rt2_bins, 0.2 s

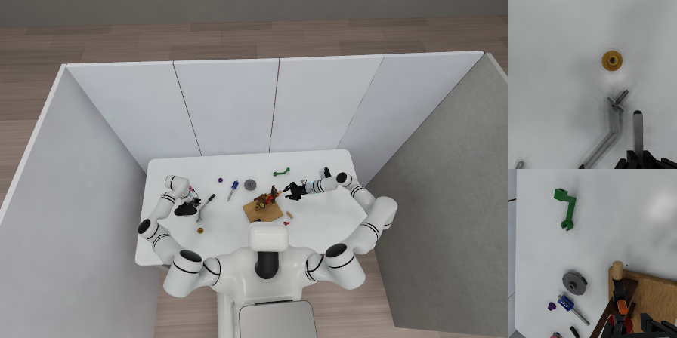R 396 -153 147, 18 64 -75, -80 -34 -49, 24. L 382 314 69, 10 -5 -99, 0 100 -5, 9. Camera -120 43 1356, 48 -3 -88, -4 -100 1

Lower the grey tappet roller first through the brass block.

0 128 128 128 128 128 128 156 114 120 154 116 108 116 255
